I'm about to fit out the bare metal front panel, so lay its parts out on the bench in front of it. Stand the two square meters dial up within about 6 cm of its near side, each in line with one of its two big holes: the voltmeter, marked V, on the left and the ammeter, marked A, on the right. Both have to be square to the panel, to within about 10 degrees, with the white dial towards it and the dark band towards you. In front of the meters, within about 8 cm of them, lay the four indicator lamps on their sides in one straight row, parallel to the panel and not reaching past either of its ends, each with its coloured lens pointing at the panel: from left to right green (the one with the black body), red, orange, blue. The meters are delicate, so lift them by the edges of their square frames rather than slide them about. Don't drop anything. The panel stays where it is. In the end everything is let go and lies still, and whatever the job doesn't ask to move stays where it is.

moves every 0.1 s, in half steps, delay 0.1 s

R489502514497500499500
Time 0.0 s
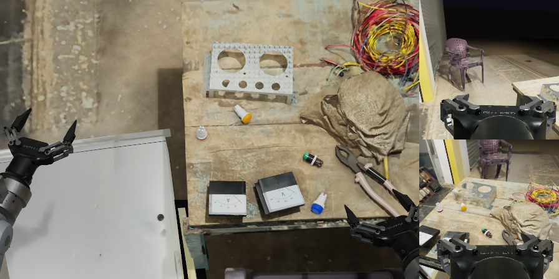C570 R581759314475556579595499531102e568726173 L423757360529524593596499471102e382752203

R477502526496498500500
R449502555488492494500
R432508576481488492500e581460581
R427504579480484490487e624384590
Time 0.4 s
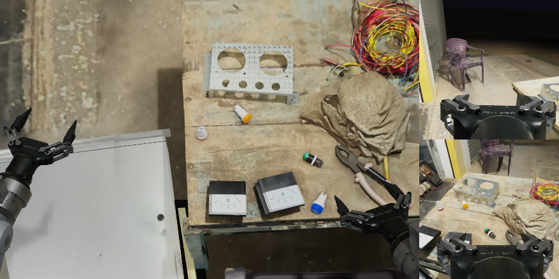C570 R575761322474562574595501533102e574724180 L423757360529524593596499471102e382752203

R442514565477486489487
R461522545479488488482
R471516536484492490489e555404584
R477512531487494491485e538418575
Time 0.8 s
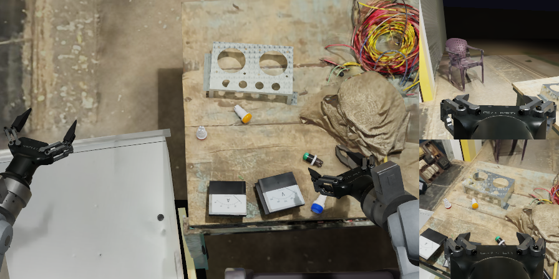C570 R562762334472573562591501541085e593702198 L423757360529524593596499471102e382752203

R484508527489494490490
R483508530490494494486
R481506531490494494490
R482506533490496494486
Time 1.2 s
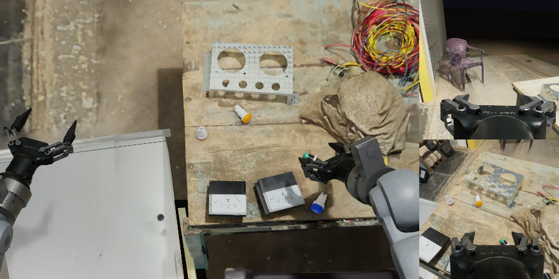C570 R557765340472579554589501545069e599690213 L423757360529524593596499471102e382752203

R482504533489494492491
R476508538489492490487
R474510543487492491491
R460518556481490487491
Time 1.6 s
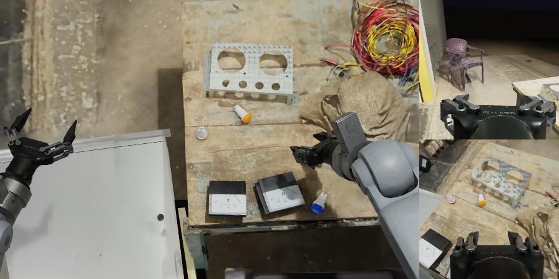C570 R551767346474585546587501549054e598678231 L423757360529524593596499471102e382752203

R454526571476486482495
R444534584474482477500
R445546590472484473500e347422701
R447560589474484473500e319460683
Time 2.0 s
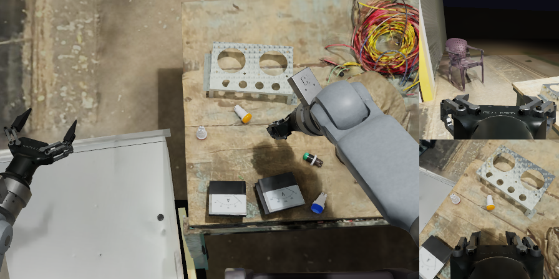C570 R538775359479594526582503557047e582664264 L423757360529524593596499471102e382752203

R453568588476484474500
R468580568483488479500
R477588550488492484500
R496570524494498492500e421568535
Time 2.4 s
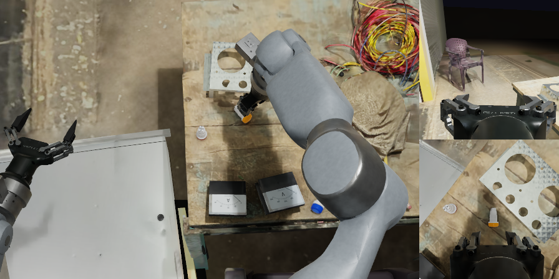C570 R527789373491599509575501566047e550665292 L423757360529524593596499471102e382752203

R501546515
R512518507
R504508503
hold
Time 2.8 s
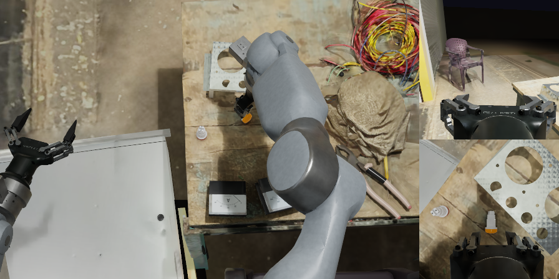C570 R527797376493600507575500566047e541674295 L423757360529524593596499471102e382752203

hold
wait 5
R498512496
R497524495500502500500
R496536495
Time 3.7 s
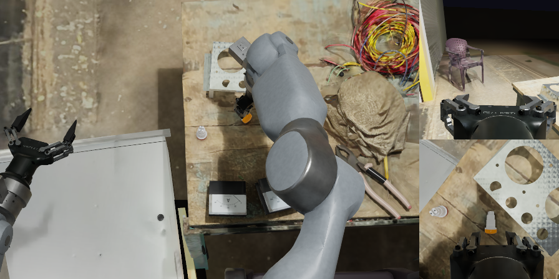C570 R527798375494600507575500566047e540675295 L423757360529524593596499471102e382752203

R495540498
R496532500
R496522502
R497510504500502500460
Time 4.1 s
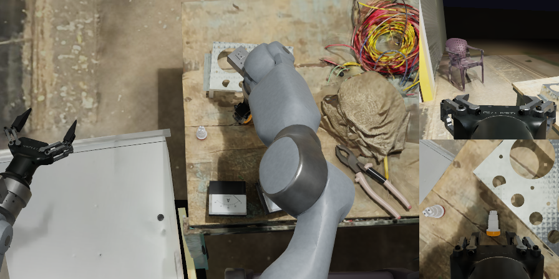C570 R526806375494600507576500565047e539680296 L423757360529524593596499471102e382752203

R499504503500502500460
R501500502500500500464
R500500500500500500475e490496502
R498500501500500500475e491496504
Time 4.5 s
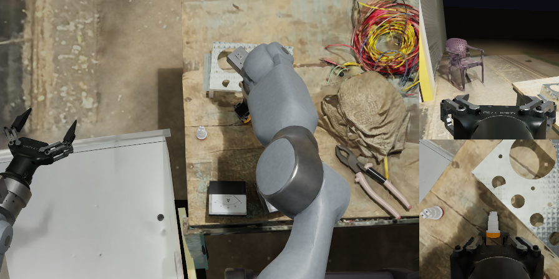C570 R526806375494600507576500565026e538682296 L423757360529524593596499471102e382752203

R500500500499500498475
R500488500
R502476499
R503458501
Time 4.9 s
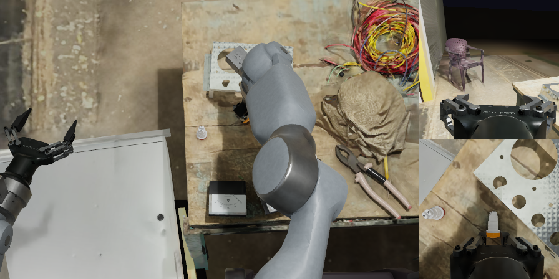C570 R526806375494600507576500565026e537680296 L423757360529524593596499471102e382752203

R502450504
R499456503
R498466501
R499484498
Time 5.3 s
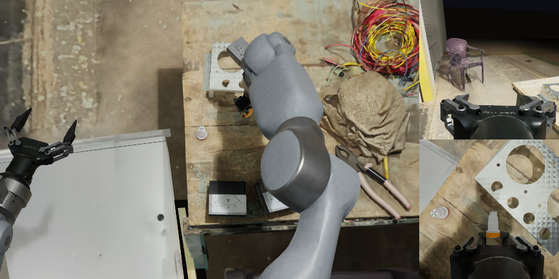C570 R526797375494600507576500565026e539674296 L423757360529524593596499471102e382752203

R498494501
hold
hold
R500498491500486500490
R502498481500472500490
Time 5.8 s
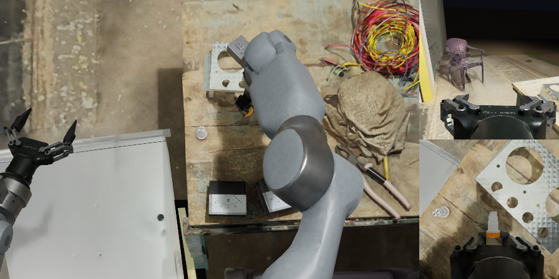C570 R526796375494600507575500567026e540672296 L423757360529524593596499471102e382752203

R509498467499446498490
R512498461496422497490
R513498456496410495490
R511500462499406494490e513484494
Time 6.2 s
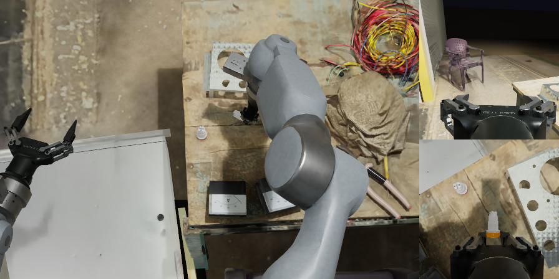C570 R528796368493600503537500593026e540668296 L423757360529524593596499471102e382752203

R508500461499406494490e521486492
R499502461497410499490
R500500462499408498490
R507502463501406497490
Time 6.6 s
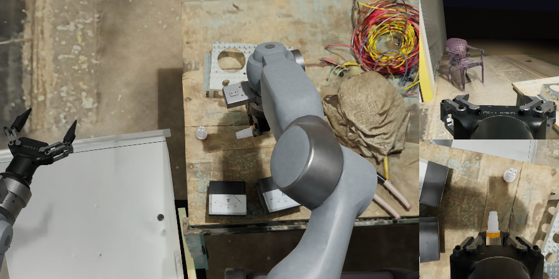C570 R530797362496600499475500597026e542665295 L423757360529524593596499471102e382752203

R506504462501406497490e527482487
R506506462501408497490e539488484
R494510463501414502490
R494512463503414501490
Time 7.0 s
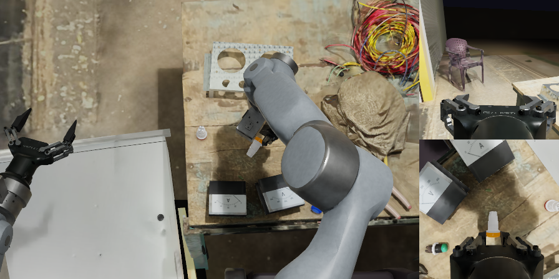C570 R533798355501600500413501550026e545660293 L423757360529524593596499471102e382752203

R501518469500434500490e528500489
R501524473498456501490e529516491
R492526488500480504490
R493524490
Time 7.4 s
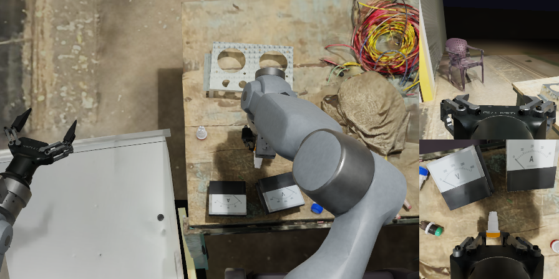C570 R534802351501600501400501508026e549660292 L423757360529524593596499471102e382752203

R497516499
R499510503
R497504504
hold
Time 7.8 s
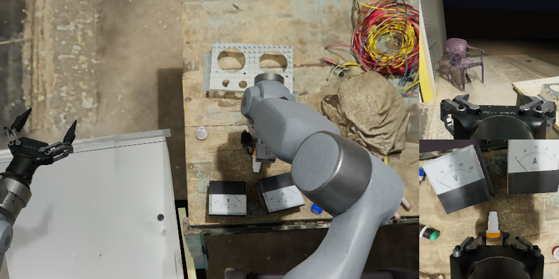C570 R533805350500600501400500507026e549662292 L423757360529524593596499471102e382752203

R496498502502500499518
R496498502502500499518
R497498499500500500515
hold
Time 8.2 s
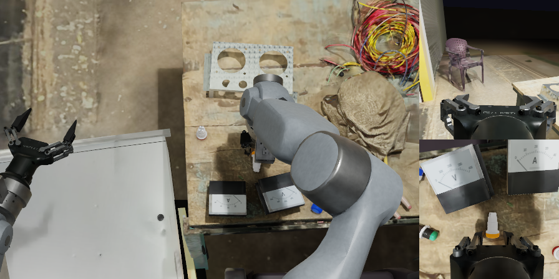C570 R533805350501600501400501507040e549662292 L423757360529524593596499471102e382752203

hold
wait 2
R498484501
R498472501
R496462502496510502500
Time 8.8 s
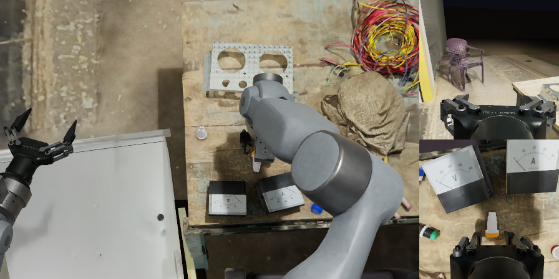C570 R533803350501600501400501507042e548661292 L423757360529524593596499471102e382752203

R492460502495520503500
R482468513490546507500
R473476517482568513500
R471488523479576521505e521564497
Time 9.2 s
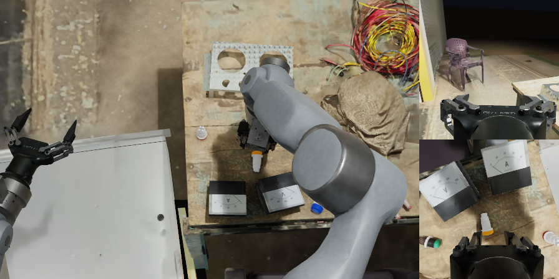C570 R529796350495600494406498534042e549660291 L423757360529524593596499471102e382752203

R472494524478578528505e539582488
R469500523479580539506
R473502526480578543500
R475504523481576544500
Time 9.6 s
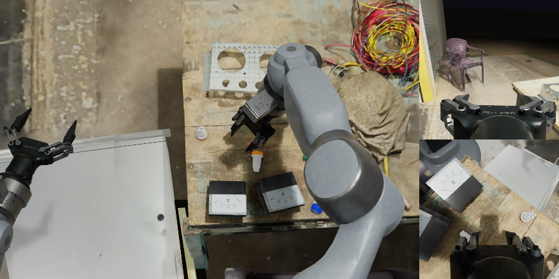C570 R520794354465593487441489580048e554674290 L423757360529524593596499471102e382752203

R476506520482574546500e555582456
R471508518483574548500e562578444
R464508517485576552500
R461512512488566545500
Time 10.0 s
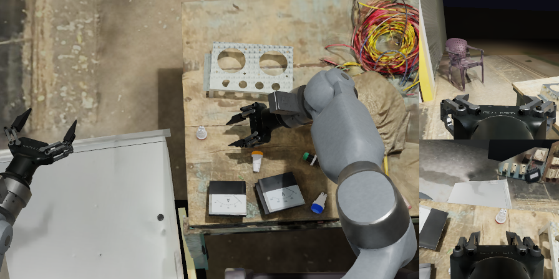C570 R514794358436577502490489599049e563687283 L423757360529524593596499471102e382752203

R461518505489558538500
R463518502493536523500
R470518497496516511500
R481506502498506505500
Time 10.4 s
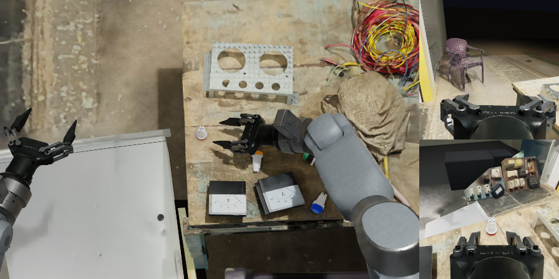C570 R506797362424559528533498594049e572696273 L423757360529524593596499471102e382752203

R492504497e501512493
Re504510494
hold
R504504498
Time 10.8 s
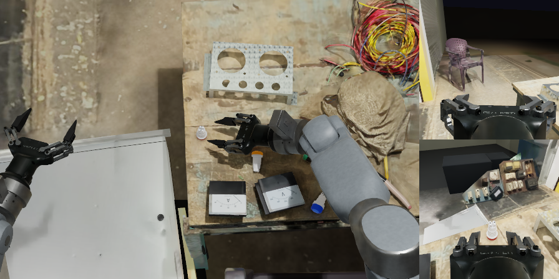C570 R504797362423557529535499594049e571697272 L423757360529524593596499471102e382752203

R504504498
R504504498
R503504496
R503504496
R501504497
R501502497
hold
R492510502
R482518504
R469526508
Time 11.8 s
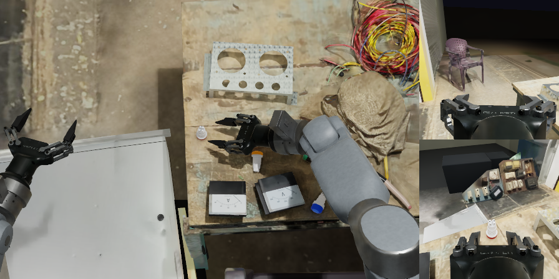C570 R504798362424558529535499594049e571698272 L423757360529524593596499471102e382752203

R465528510
R471522509
R484516508
R494508505502502499460
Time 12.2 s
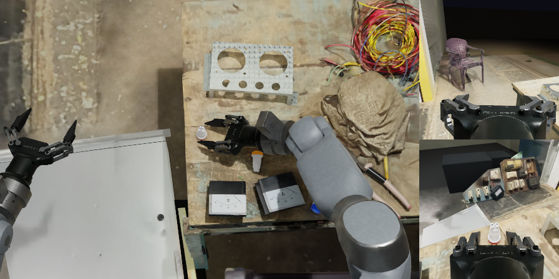C570 R497803364423558528535500594049e566702275 L423757360529524593596499471102e382752203

R496504502500502500460
R496502497500500500462
R499502498500500500480
R499502498500500500484
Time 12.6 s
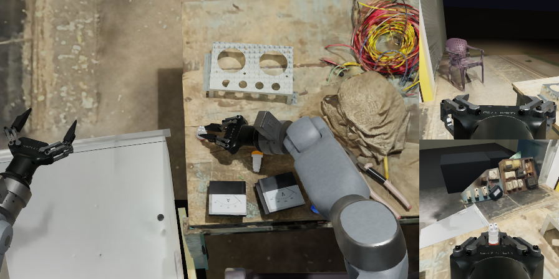C570 R497803365424558530535499594017e566702275 L423757360529524593596499471102e382752203

R499502498500500500484
R499490498500500500484
R499478498
R501460502
R501452502
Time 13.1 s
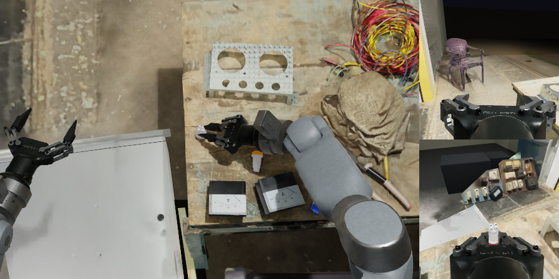C570 R497800364424558530536499593017e567700275 L423757360529524593596499471102e382752203

R500458500
R499470498e517490490
R499486498e509500491
R498492501
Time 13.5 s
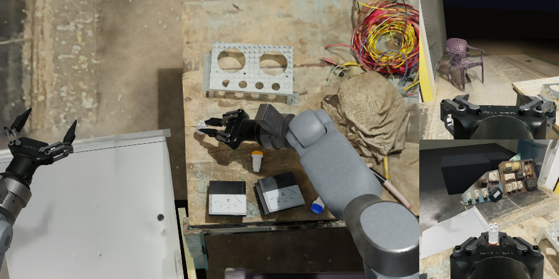C570 R497793365424558530535499593017e571696273 L423757360529524593596499471102e382752203

hold
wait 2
R506502490497490493490
R513502485495482485490
R524498489495462465490
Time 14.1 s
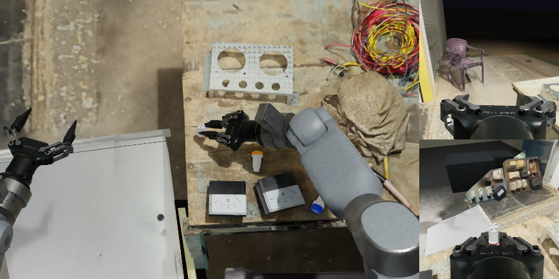C570 R498794362424561524531500595017e570695275 L423757360529524593596499471102e382752203

R529500482492446451490
R528494493499440443490
R531500492504436438490
R527500487511434439490
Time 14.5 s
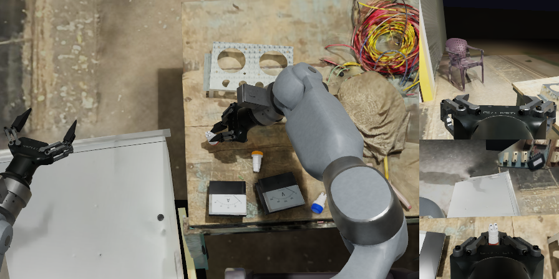C570 R504795357448585496491500600017e559685285 L423757360529524593596499471102e382752203

R524500486519432442490e460442528
R521502479525432446490e484442512
R510502475530432451490
R510504471535430452490
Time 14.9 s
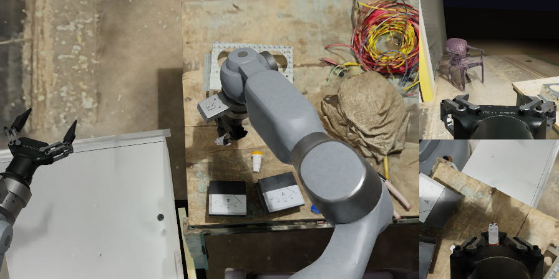C570 R512796355493600497445499583017e551673291 L423757360529524593596499471102e382752203

R514508469539430457490
R516512464543432464490e521464488
R515514462547432469490e526484485
R513522456547438478490
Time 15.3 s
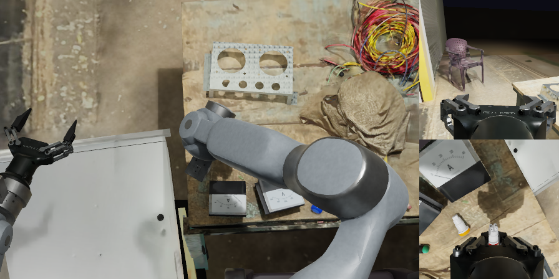C570 R517797354517592535411499546017e551663291 L423757360529524593596499471102e382752203

R513528456543440484490
R516536464529458491490
R516544468517476494490e526550490
R507532488508490498490e529548486
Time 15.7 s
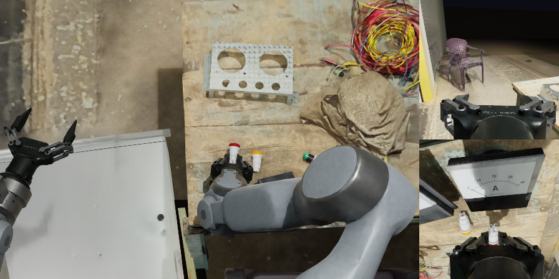C570 R519802350507576565401501510017e554665290 L423757360529524593596499471102e382752203

R508530489
R501512506
R500508504e517522490
R499504503e517518490
